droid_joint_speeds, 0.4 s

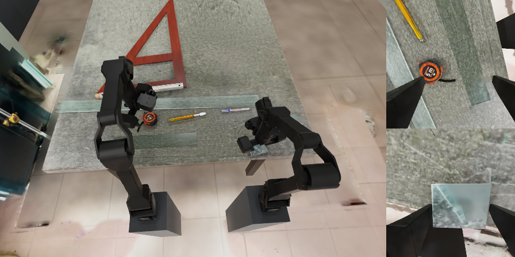R joints 0 85 46 -52 0 -15, 223 -229 36, 0 0 -100, 26 -96 0, 70. L joints 4 107 99 -86 7 114, 334 232 160, -5 -12 -99, -94 33 1, 86. Camera -116 44 848, 48 -1 -88, -6 -100 -2

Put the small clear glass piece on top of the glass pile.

[-0.77, 0.56, 0.83, -0.27, 0.01, -0.91, 0.33, 0.00, 0.00, 0.00, 0.00, 0.00, 0.00, 0.00]
